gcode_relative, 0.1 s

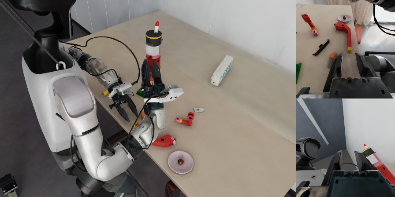R 237 -103 256, 25 61 75, 91 12 -40, 32. L 183 -70 29, 8 -86 -51, -100 -9 1, 31. Camera -66 -547 624, 40 61 -69, 83 -56 0

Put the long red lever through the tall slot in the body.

T1 G91 G1 X0.0 Y0.0 Z0.0 A0.0 B0.0 C0.0 S32.8
T2 G91 G1 X0.3 Y0.5 Z-0.4 A0.0 B0.0 C0.0 S32.4
